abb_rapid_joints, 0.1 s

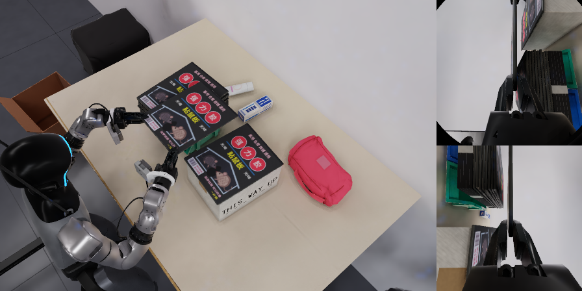R joints -30 -10 0 -27 -59 -16 47, 336 -16 203, 76 64 -1, 2 0 100, 7. L joints -22 29 22 -21 35 -29 -42, 324 143 203, 83 -56 -2, -1 1 -100, 7. Camera 90 -581 1151, 32 45 -84, 82 -58 0
T_ROB_R: MoveAbsJ [-30.1,-9.9,-0.1,-27.2,-59.1,-16.4,47.2], vmax, fine, tool0;
T_ROB_R: g_MoveTo 7.0;
T_ROB_L: MoveAbsJ [-21.9,28.5,22.2,-21.4,35.1,-29.0,-41.8], vmax, fine, tool0;
T_ROB_L: g_MoveTo 7.0;

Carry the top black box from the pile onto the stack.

T_ROB_R: MoveAbsJ [-34.0,-2.9,8.2,-23.0,-68.5,-13.4,45.0], vmax, fine, tool0;
T_ROB_R: g_MoveTo 0.0;
T_ROB_L: MoveAbsJ [-20.3,35.4,28.8,-10.1,29.6,-37.9,-38.2], vmax, fine, tool0;
T_ROB_L: g_MoveTo 0.0;
